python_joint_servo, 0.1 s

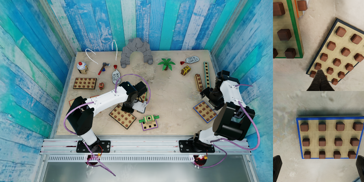R joints -20 86 62 -64 2 36, 241 -400 94, 2 -4 -100, -83 -55 1, 90. L joints -49 96 73 -67 -8 54, 210 94 93, 9 9 -99, -97 23 -6, 0. Camera -152 25 943, 49 2 -87, 0 -100 -2
right.servo_j([-0.355, 1.497, 1.088, -1.122, 0.028, 0.625])
right.gripper.move(0.090)
left.servo_j([-0.861, 1.684, 1.281, -1.177, -0.131, 0.938])
left.gripper.move(0.000)

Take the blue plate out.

right.servo_j([-0.368, 1.487, 1.068, -1.146, -0.006, 0.611])
right.gripper.move(0.091)
left.servo_j([-0.852, 1.668, 1.302, -1.182, -0.105, 0.948])
